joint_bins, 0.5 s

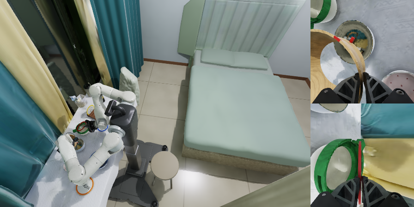R joints 15 -83 -58 -119 100 31 -79, 443 -65 129, 89 0 -46, 46 -1 89, 4. L joints 7 -29 -1 -107 5 7 -67, 448 182 166, 24 -19 -95, -74 59 -31, 3. Camera -374 658 1519, 10 -62 -78, -99 -16 0

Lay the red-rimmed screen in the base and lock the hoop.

120 121 122 134 128 123 118 0 128 128 128 128 128 128 128 0
